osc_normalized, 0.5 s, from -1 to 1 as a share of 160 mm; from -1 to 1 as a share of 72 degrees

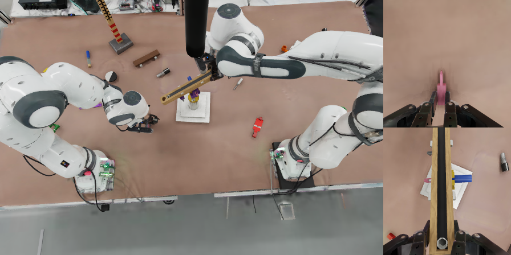R 325 -104 312, -2 6 -100, 95 32 0, 34. L 208 238 16, 1 0 -100, 13 99 0, 13. Camera -177 11 1164, 29 -1 -96, -6 -100 0

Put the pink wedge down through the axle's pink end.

[-0.069, -0.072, -0.088, 0.114, 0.027, -0.114, 0.99, -0.002, 0.003, 0.002, 0.000, 0.000, 0.000, 1.00]
